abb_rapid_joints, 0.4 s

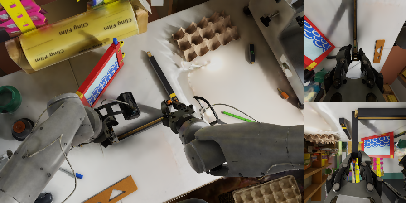R joints 72 -66 -62 -133 -94 -36 18, 439 -153 139, 72 5 -70, -7 100 1, 18. L joints 133 72 -141 -87 -24 -36 -49, 433 32 141, 1 -26 -96, -100 -4 0, 19. Camera 200 2 1063, 28 -12 -95, -39 -92 0
T_ROB_R: MoveAbsJ [72.0,-66.0,-61.6,-133.0,-93.7,-35.9,18.5], vmax, fine, tool0;
T_ROB_R: g_MoveTo 17.7;
T_ROB_L: MoveAbsJ [133.0,72.0,-140.8,-87.0,-24.0,-36.5,-49.0], vmax, fine, tool0;
T_ROB_L: g_MoveTo 19.3;

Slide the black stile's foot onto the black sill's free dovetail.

T_ROB_R: MoveAbsJ [72.8,-65.4,-61.7,-134.6,-93.0,-36.3,19.2], vmax, fine, tool0;
T_ROB_R: g_MoveTo 3.2;
T_ROB_L: g_MoveTo 4.5;
